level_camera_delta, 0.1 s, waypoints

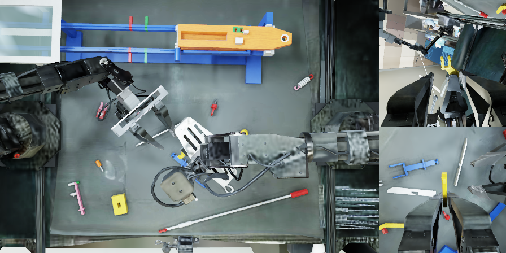R 1 638 -46, -36 93 -9, -64 -17 75, 5. L -54 658 -21, 65 21 -73, 67 29 68, 36. Camera 839, 0 100 2, 100 0 0

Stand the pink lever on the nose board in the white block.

R500500500500500500495 L491491495508509497499
